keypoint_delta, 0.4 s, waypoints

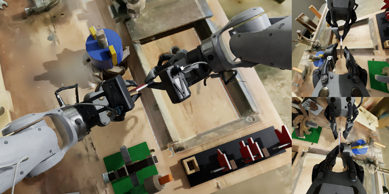R 7 600 235, -84 51 -20, -43 -39 81, 5. L -30 600 217, 73 37 57, 43 39 -81, 17. Camera 798, 0 95 32, 100 0 0

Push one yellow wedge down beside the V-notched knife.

R506512514491493517498499512 L485488485485499526468500527
